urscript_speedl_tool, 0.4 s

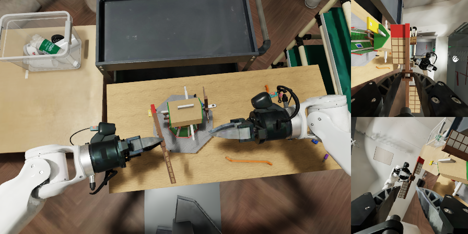R 101 491 75, -98 13 -12, 8 93 35, 35. L -45 522 59, 93 23 27, 22 -97 7, 24. Camera 861, 0 97 24, 100 0 0

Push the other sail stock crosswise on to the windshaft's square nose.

speedl(in_tool([-0.050, -0.010, 0.024, 0.15, 0.21, 0.51]), a=5) # right
rq_move(136) # right
speedl(in_tool([-0.030, 0.077, 0.051, -0.54, 0.00, 0.01]), a=5) # left
rq_move(255) # left
